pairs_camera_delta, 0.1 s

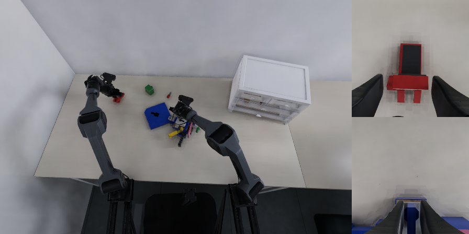R 52 -14 1074, 15 10 98, 93 34 -17, 16. L -374 -144 1114, 14 11 98, 94 31 -17, 51. Camera 992, -1 -46 -89

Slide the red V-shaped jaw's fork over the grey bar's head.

R: position x=+0 y=+0 z=+0 grip=-1 | L: position x=+4 y=-3 z=+4 rotation rx=+0.6 ry=+0.0 rz=+0.3 grip=+1
